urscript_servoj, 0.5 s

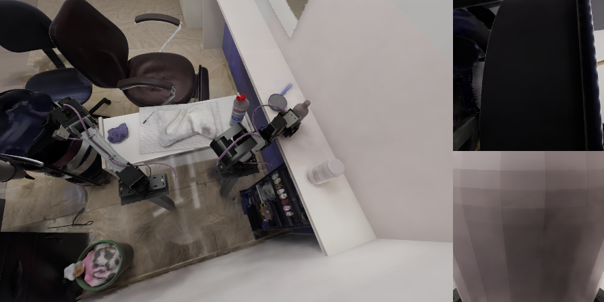R joints -69 57 5 47 0 0, 116 -524 196, 37 -93 -9, -93 -37 0, 66. L joints 32 157 99 27 -64 -111, 404 658 -3, -16 96 -23, 10 25 96, 73. Camera -249 3 899, 35 -21 -91, -26 -96 12
servoj([-1.2020, 0.9913, 0.0899, 0.8117, -0.0085, -0.0037]) # right
rq_move(68) # right
servoj([0.5576, 2.7483, 1.7264, 0.4669, -1.1185, -1.9421]) # left
rq_move(47) # left

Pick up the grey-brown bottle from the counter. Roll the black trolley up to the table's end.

servoj([-1.1938, 0.7292, 0.3813, 0.2649, -0.0025, -0.0028]) # right
rq_move(92) # right
servoj([0.5976, 2.7173, 1.6062, 0.6574, -1.0205, -1.8309]) # left
rq_move(163) # left
